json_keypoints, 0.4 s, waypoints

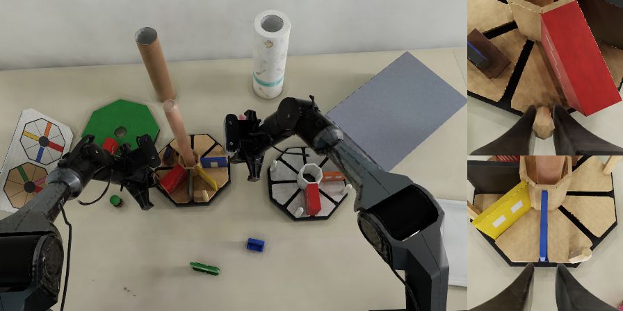R 397 15 92, 1 54 -84, 100 -1 0, 17. L 361 211 53, 14 -38 -92, -93 -37 1, 13. Camera 70 22 865, 39 0 -92, -5 -100 -2
{"right": {"points": [396.1, -49.2, 192.9, 378.5, 15.7, 91.8, 415.7, 15.2, 91.8]}, "left": {"points": [344.6, 256.2, 163.3, 345.8, 204.9, 53.6, 376.2, 217.1, 53.1]}}

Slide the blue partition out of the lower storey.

{"right": {"points": [395.1, -22.1, 156.1, 377.3, 42.4, 54.8, 414.0, 41.8, 54.6]}, "left": {"points": [344.4, 256.3, 163.0, 351.5, 207.4, 53.2, 370.1, 214.8, 52.9]}}
